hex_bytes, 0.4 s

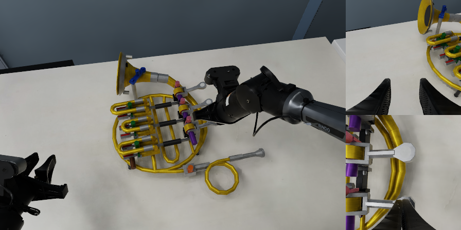R 113 612 398, -19 92 33, 96 11 25, 0. L -269 541 245, 13 42 90, 99 0 -14, 31. Camera 736, 0 83 55, 100 0 0

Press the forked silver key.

80D7FB7FB8108077EAFFF800800800800800800AFF
